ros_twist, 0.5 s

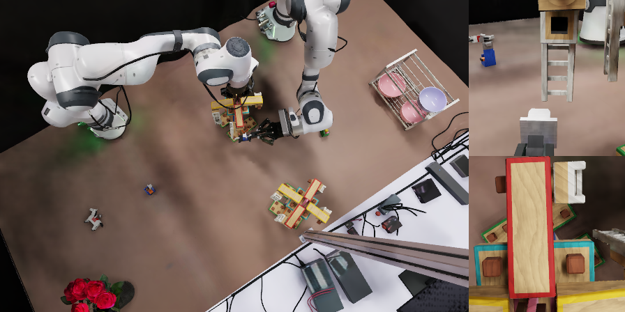R 314 32 286, 0 0 -100, 44 90 0, 6. L 449 42 122, -40 -88 -26, -91 42 -4, 13. Camera 724 -233 1329, -19 12 -97, 53 85 0

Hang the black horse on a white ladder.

right_twist: {linear: {x: 0.000, y: 0.000, z: 0.000}, angular: {x: 0.00, y: 0.00, z: 0.00}}
right_gripper: {position: 0.000}
left_twist: {linear: {x: -0.027, y: -0.034, z: -0.002}, angular: {x: 0.01, y: 0.02, z: 0.01}}
left_gripper: {position: 0.000}
